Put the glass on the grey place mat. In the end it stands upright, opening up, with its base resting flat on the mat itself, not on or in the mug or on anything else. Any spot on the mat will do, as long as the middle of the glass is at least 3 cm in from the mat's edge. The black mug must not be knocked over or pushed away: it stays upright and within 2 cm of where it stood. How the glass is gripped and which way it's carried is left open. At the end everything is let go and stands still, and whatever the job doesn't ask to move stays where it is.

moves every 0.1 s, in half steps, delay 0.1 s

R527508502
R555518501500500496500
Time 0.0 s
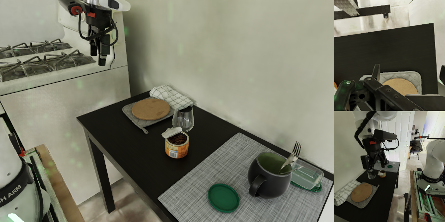C532 R439553411481598499447490584088e398450311

R582524503500500493500
R598528505500500493500
R603528507
R602528509501498494500
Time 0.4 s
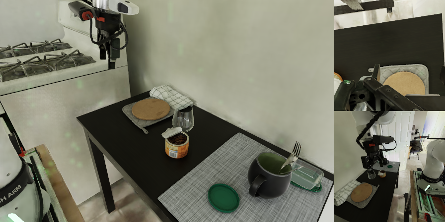C532 R449556411484599499448492585088e401449314

R602528509501498494500
R602528509500496493500
R601526510500496493500
R601526510500498493500
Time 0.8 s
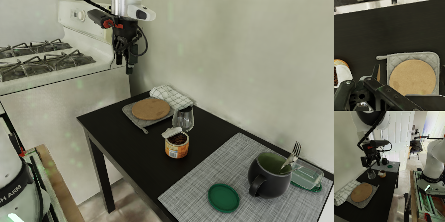C532 R463561411487599500448493585088e408449320

R602526509500498493500
R602528509500498493500
R604528508500498493500
R604528508500496493500
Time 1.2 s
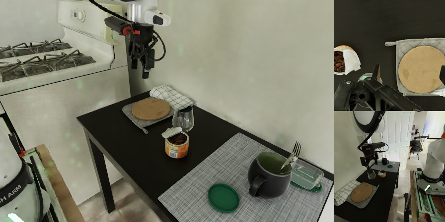C532 R476565412491600500448495585088e415450325

R604528508500496493500
R604528508500496493500
R602530509500498493500
R602532509500498493500
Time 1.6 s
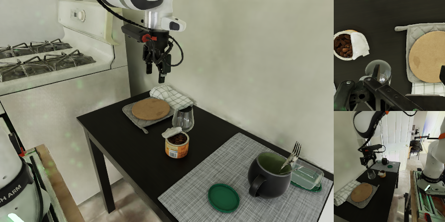C532 R490569412494600500447497585088e422452331

R600536509500498493500
R600542509500496493500
R591544507501496494500
R580544507500496496500
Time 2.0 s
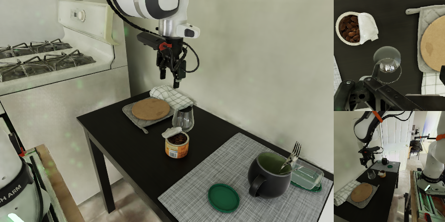C532 R503575413498600500448499585088e430455336

R568538507
R549524507500498496500
R541520505
R535518504
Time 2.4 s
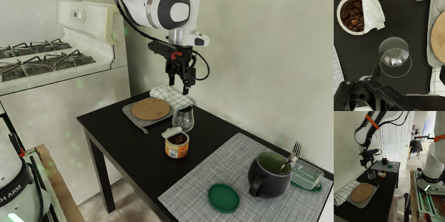C532 R510581413499600500448500585088e437458340

R533516501
R531516500
R529514498
R528514499
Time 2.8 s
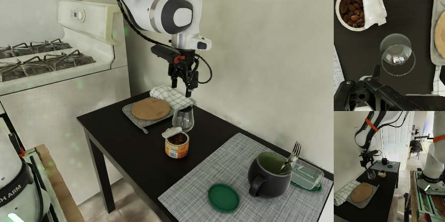C532 R513584414499600500448500585088e439460342

R525512499
R525514499
R522510498
R521506499
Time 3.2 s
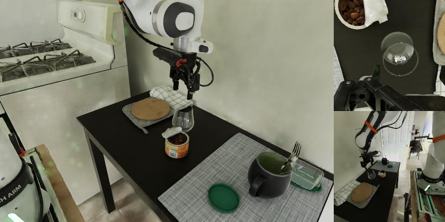C532 R514586414499600500448500585088e441461343

R518500498
R518498498
R517496497
R517496497
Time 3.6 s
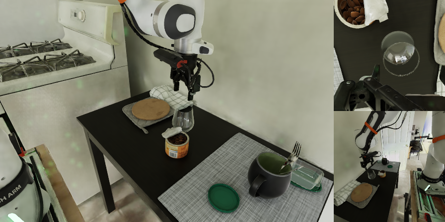C532 R515587414499600500448500585088e441461343

R512498497
R509500499
hold
hold
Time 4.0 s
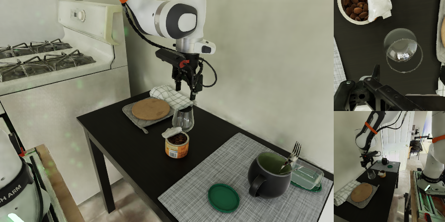C532 R517587414500600500447500585088e442461343

hold
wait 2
R501526502
R502552503
R501550502
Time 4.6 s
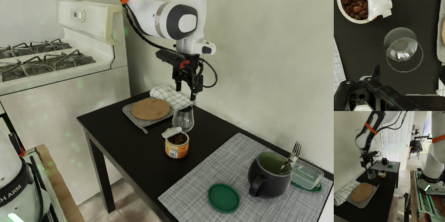C532 R517588414500600500447500585088e443462344

R500558500
R500554500
R502550499
R502538499
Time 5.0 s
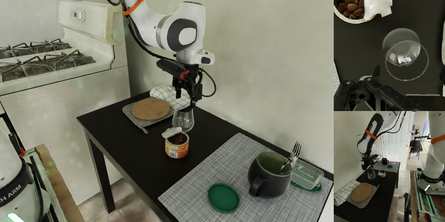C532 R517597414500600500446500584088e446465346

R501532497
R499526498
R499522498
R499520498
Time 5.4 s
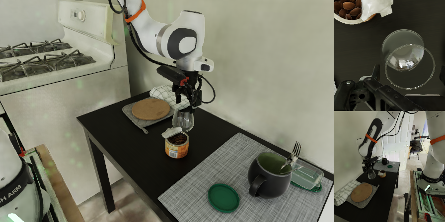C532 R517602414500600500446500584088e448467348

R499516498
R499516498
R499518498
R499516498
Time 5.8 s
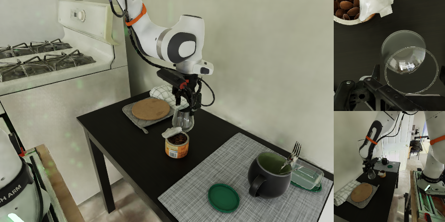C532 R517605414500600500446500584088e449468349

R499510498
R501506497
hold
hold
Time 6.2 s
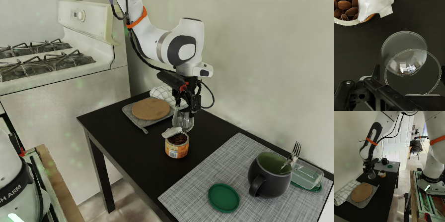C532 R517606414500600500446500584088e450469349

hold
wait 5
R497500502500502500460
R498500501500500500460
R498500501500500500460
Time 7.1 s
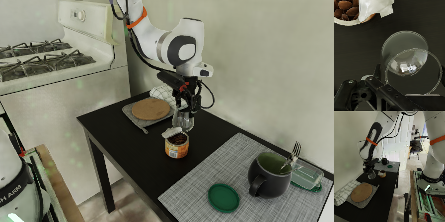C532 R517606414500600500446500584080e450469349

R500500500500500500460
R500500500500500500460
R500500500500500500460
hold
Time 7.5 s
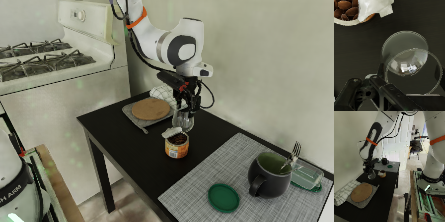C532 R517606414500600500447500584077e450469349

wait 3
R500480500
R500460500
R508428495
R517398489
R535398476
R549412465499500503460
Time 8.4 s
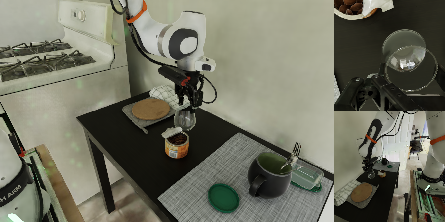C532 R520599415501600500447501585068e448467348

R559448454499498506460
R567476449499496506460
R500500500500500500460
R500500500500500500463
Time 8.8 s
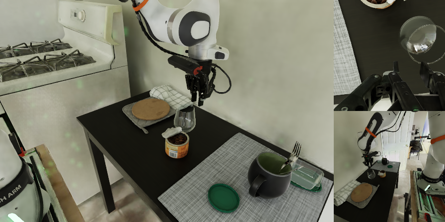C532 R529590409503600499449502586032e447465345

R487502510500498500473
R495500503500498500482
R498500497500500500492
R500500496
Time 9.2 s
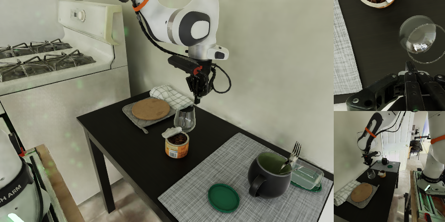C532 R529591410503600499448502586000e447465345

hold
R483498503501500502540
R472498508501498502540
R461496513501498502540
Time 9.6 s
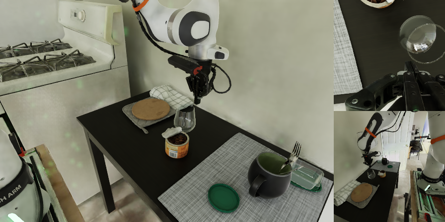C532 R528591410503600499448502586008e447465345

R464496510501498502540
R466492509501498502540
R468490506501500502540
R467488504502500503540
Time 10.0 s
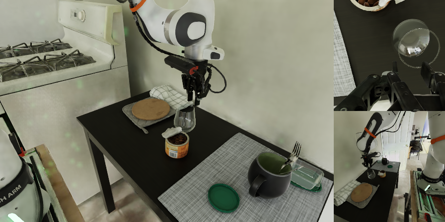C532 R525592413502600499447502585049e447465346

R467488504502500503538
R471488502502500503529
R469488503502498503520
R467488504500498504510
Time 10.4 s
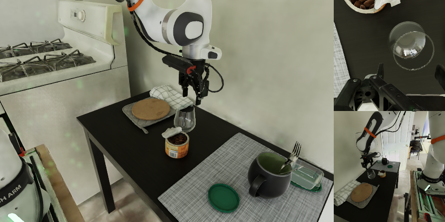C532 R523591414502600499447502585086e446465346

R469488503
R472488501
R476488496
R480488494
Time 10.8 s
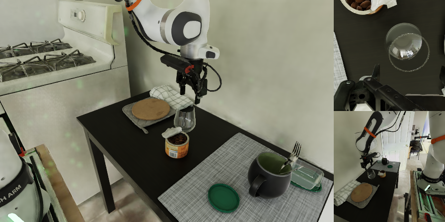C532 R521591415502600499446501584088e445464346

R480488494
R481488495
R486492497
R492496498
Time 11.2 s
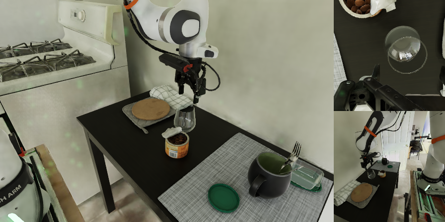C532 R520590414501600499446501584088e444463345

hold
hold
hold
R503502501
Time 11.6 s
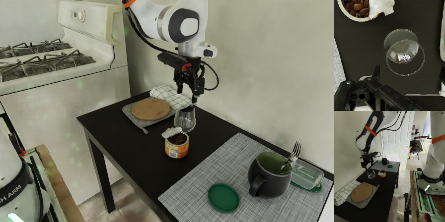C532 R519590414500600499447501585088e444463344

R504502502
R504502502
R504502502
R504502502
R504502502
R504502502
R504502502
R504502502
R504502502
R504502502
R504502502
R504502502
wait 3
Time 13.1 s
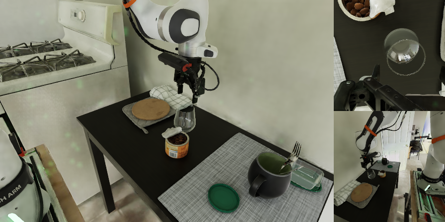C532 R519590414500600499446500584088e444463344

hold
hold
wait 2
R498522501
R499544503
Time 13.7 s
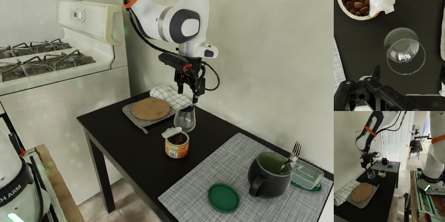C532 R519590414500600499446500584088e444463345

R502542503
R504548507503500498500
R506546506
R506542506
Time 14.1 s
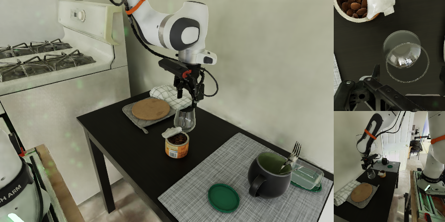C532 R519596414499600499446500584088e447465347

R505534504
R504528502
R504524502
R504522502
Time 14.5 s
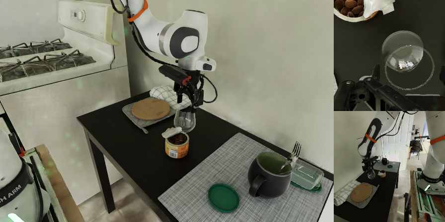C532 R519601414499600500446500584088e449468348

R504522502
R506516501
R506516501
R506516501
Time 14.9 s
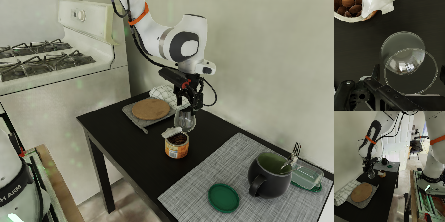C532 R519604414499600500446500584088e450469349

R506514501
R506510501
R506506501
R506502501
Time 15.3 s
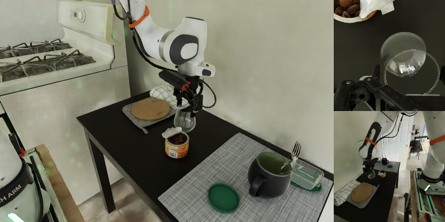C532 R519606414499600500446499584088e451469350

R506500501
R504500500
hold
R501502497
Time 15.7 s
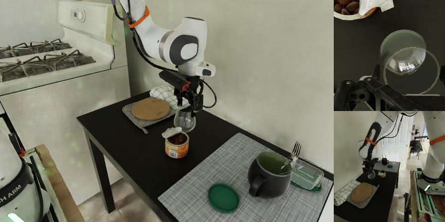C532 R519606415500600501446499584088e451470350

R500502496
R498502497
R498500497
R498500497
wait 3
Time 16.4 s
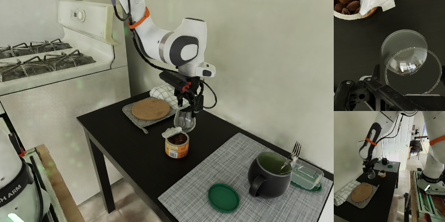C532 R520606415500600501446499584088e451470350

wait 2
R493498497
R491498494
R491496494500502500460
R494494494500502500460
R495492496500502500460
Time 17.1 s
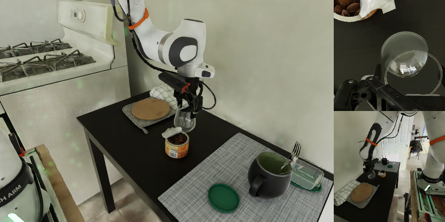C532 R519607414500600500446500584081e451470350

R495492496500502500460
R495492496500502500460
R495492496500502500460
R496492498
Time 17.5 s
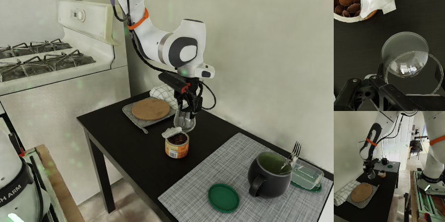C532 R519607414500600500446500584077e451470350

R497492499
R498492501
R499494503
R499476503
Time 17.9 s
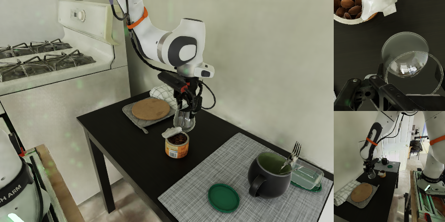C532 R518606414500600500446500584077e450469349

R500456500
R512426493
R521404485
R542414474
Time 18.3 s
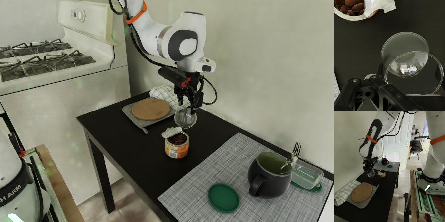C532 R520599413502600501447500585077e448466347

R563434468
R577466461
R587490458500496507490
R590504459500496507490
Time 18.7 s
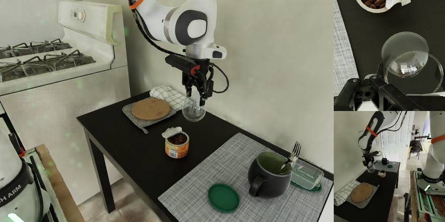C532 R528589408503600500448502586077e446464343

R592512462501496506490
R592518462503496508490
R588520460503496508490
R587522455503496508490
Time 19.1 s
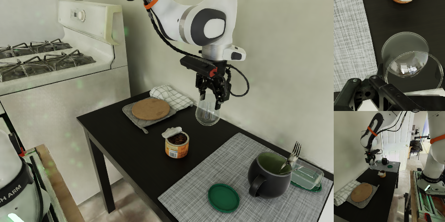C532 R539588399503600500448502586077e450465342

R585524452501496506490
R582528449501496506490
R576532448501496506490
R568538451503494508490
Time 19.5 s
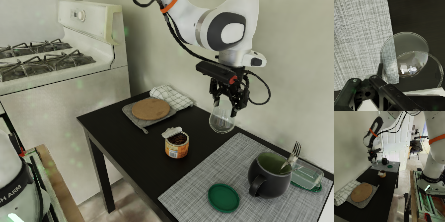C532 R550590389503600499449502586077e455468340

R560540456503494508490
R552538466504496507490
R539530483504496507490
R533528489503496505490
